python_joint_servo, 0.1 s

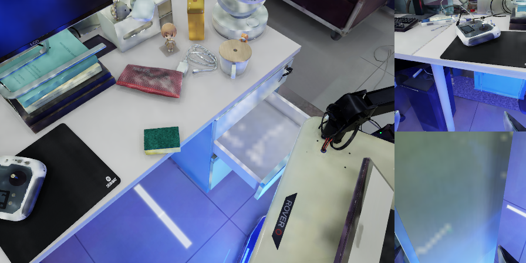R joints -141 172 57 -19 -38 -47, -17 -429 -241, 79 -12 -60, -56 27 -78, 72. L joints -4 0 1 -9 -7 4, 235 301 121, 98 5 -19, 4 -100 -8, 87. Camera 141 270 724, 24 -47 -85, -89 -46 0
right.servo_j([-2.464, 3.002, 0.993, -0.324, -0.669, -0.825])
right.gripper.move(0.072)
left.servo_j([-0.069, -0.004, 0.009, -0.160, -0.125, 0.071])
left.gripper.move(0.087)

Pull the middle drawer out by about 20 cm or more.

right.servo_j([-2.454, 2.994, 1.001, -0.254, -0.590, -0.816])
right.gripper.move(0.070)
